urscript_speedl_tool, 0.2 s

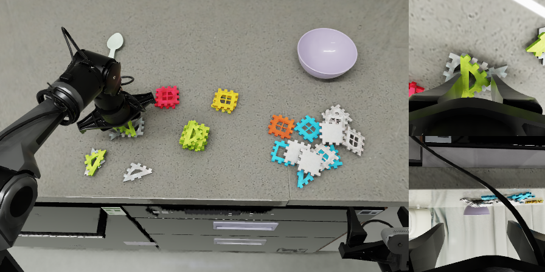R 294 649 159, -8 38 92, -100 -3 -7, 85. L -202 689 378, -1 99 15, -92 5 -39, 35. Camera 715, -3 89 45, 100 3 0

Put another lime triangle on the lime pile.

speedl(in_tool([0.000, 0.000, 0.000, 0.00, 0.00, 0.00]), a=5) # right
rq_move(0) # right
speedl(in_tool([-0.007, -0.003, -0.034, 0.00, 0.00, 0.00]), a=5) # left
rq_move(255) # left
